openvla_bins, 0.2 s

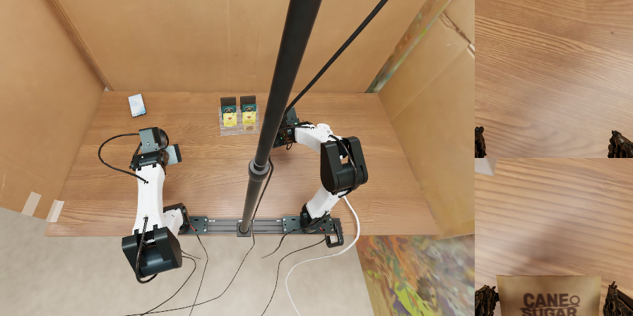R 197 -88 984, -3 3 100, 96 -28 3, 64. L -285 -10 832, -16 -9 98, 96 -23 14, 76. Camera 899, 1 -48 -88

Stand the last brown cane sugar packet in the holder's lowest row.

108 116 129 143 127 129 181 128 128 128 128 128 128 227
